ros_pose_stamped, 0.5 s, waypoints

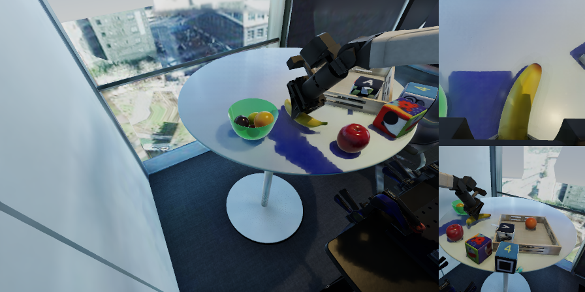R 520 119 33, 55 5 -83, -3 -100 -8, 33. Camera 143 546 447, 66 -24 -71, -42 -90 -8
pose: {position: {x: 0.5200, y: 0.1190, z: 0.0331}, orientation: {x: -0.956, y: 0.027, z: -0.289, w: 0.034}}
gripper: {position: 0.0329}

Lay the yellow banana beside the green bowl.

pose: {position: {x: 0.5246, y: 0.1214, z: 0.0490}, orientation: {x: -0.951, y: 0.026, z: -0.306, w: 0.042}}
gripper: {position: 0.0272}
